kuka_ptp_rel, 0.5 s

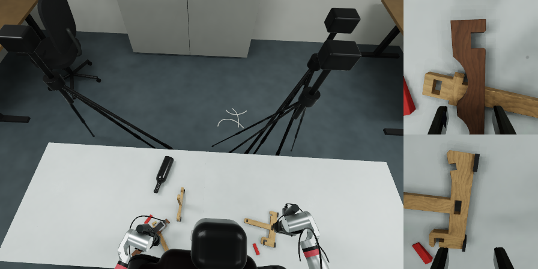R joints -7 -55 -6 -111 -53 92 -66, 232 -406 111, 12 -6 -99, -7 -100 5, 50. L joints 10 34 -3 -121 31 69 115, 179 292 31, 31 -27 -91, -65 -76 1, 45. Camera 72 29 1395, 50 2 -87, 7 -100 1

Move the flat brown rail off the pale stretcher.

L: PTP_REL {A1 -0.07, A2 0.08, A3 0.19, A4 -0.74, A5 0.04, A6 0.83, A7 -0.33}
L: GRIP(0.1)
